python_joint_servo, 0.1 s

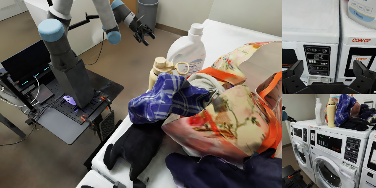R joints -137 -58 136 -215 -122 26, 385 363 415, 82 3 -57, 5 -100 1, 85. Camera 788 -429 954, -33 56 -76, 86 51 0
arm.servo_j([-2.390, -1.009, 2.369, -3.757, -2.136, 0.447])
arm.gripper.move(0.085)

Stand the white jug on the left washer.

arm.servo_j([-2.480, -1.207, 2.403, -3.625, -2.059, 0.375])
